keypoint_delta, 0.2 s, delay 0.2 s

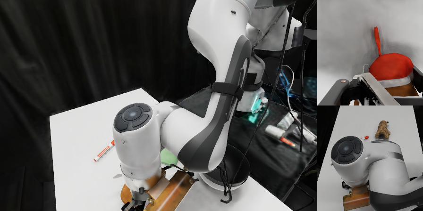R -46 506 211, 0 100 0, -66 0 -75, 59. Camera 538, -2 56 83, 100 3 0

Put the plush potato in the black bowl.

R500494499474499471527499532
